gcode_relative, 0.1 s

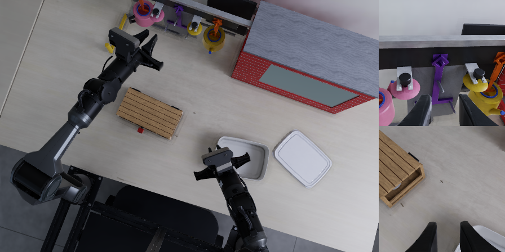R 255 -86 198, 54 45 -71, 64 -77 0, 20. L 484 193 315, 91 -22 -34, -20 -97 11, 25. Camera 180 -35 1232, 12 4 -99, 34 -94 0

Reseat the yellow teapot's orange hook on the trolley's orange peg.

T1 G91 G1 X0.0 Y0.0 Z0.0 A0.0 B0.0 C0.0 S20.4
T2 G91 G1 X1.3 Y-13.3 Z-1.4 A0.6 B0.9 C-0.1 S25.1
